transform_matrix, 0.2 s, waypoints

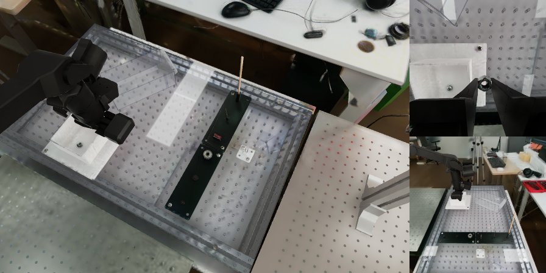R 407 184 79, 6 2 -100, 22 -98 0, 15. Camera 320 -219 685, 34 29 -89, 64 -77 0
matrix: 0.974 0.220 0.064 0.407 0.219 -0.976 0.019 0.184 0.066 -0.004 -0.998 0.079; gripper: 0.015

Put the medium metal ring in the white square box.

matrix: 0.976 0.210 0.065 0.370 0.208 -0.978 0.029 0.241 0.069 -0.014 -0.997 0.074; gripper: 0.009
